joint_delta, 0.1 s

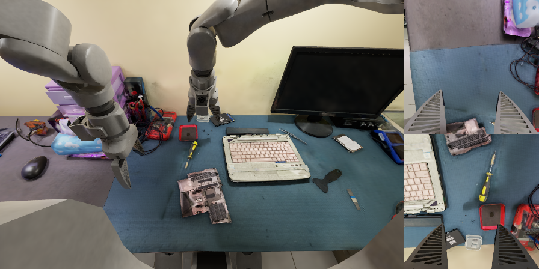R joints 41 -13 -122 -89 1 14 60, 397 19 127, 23 -2 -97, 5 100 0, 110. L joints -76 60 157 -146 132 -53 38, 171 245 116, 0 0 -100, 100 -9 0, 114. Base. Head 0 44. Camera -119 24 571, 70 0 -72, 0 -100 -1

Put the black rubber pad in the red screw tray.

done
